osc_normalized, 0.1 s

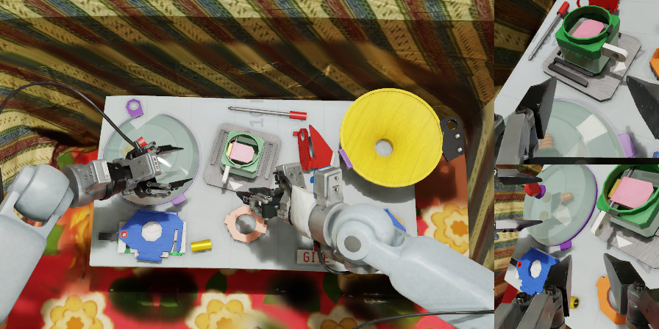R 387 16 138, 33 64 -69, 40 -76 -51, 30. L 438 144 121, 38 -72 -58, -92 -37 -14, 62. Camera 117 -5 1316, 27 2 -96, 7 -100 0

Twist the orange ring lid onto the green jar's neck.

[-0.020, -0.004, -0.007, -0.057, -0.002, 0.088, -0.38, -0.001, 0.000, -0.003, 0.000, 0.000, 0.000, -0.23]
